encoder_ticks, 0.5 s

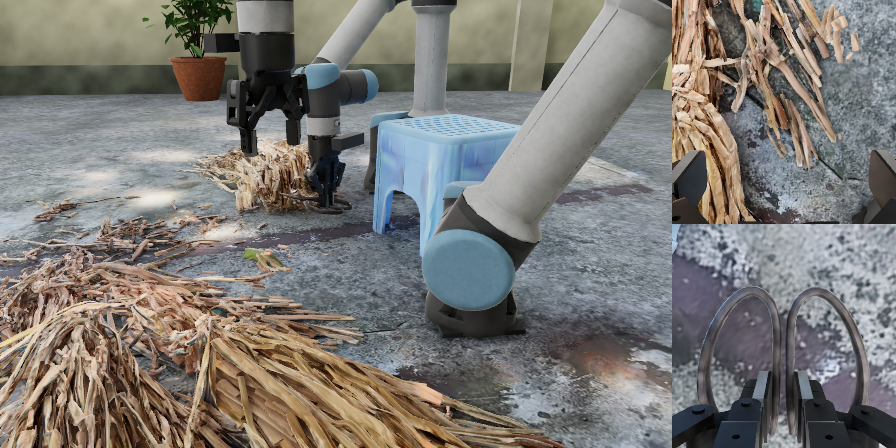R joints -139 -88 129 -130 -88 -99, 215 -12 88, -3 2 -100, 65 76 -1, 13. L joints -205 -117 117 -89 -91 17, 323 381 299, -1 0 -100, -66 -75 1, 85. Camera 297 1131 455, -8 -93 -35, -100 9 0
462,1043,3517,567,1047,925,13,-280,713,3381,1031,1018,2237,85

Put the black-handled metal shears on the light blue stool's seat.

575,1007,3340,768,1048,1164,0,-280,713,3381,1031,1018,2237,85
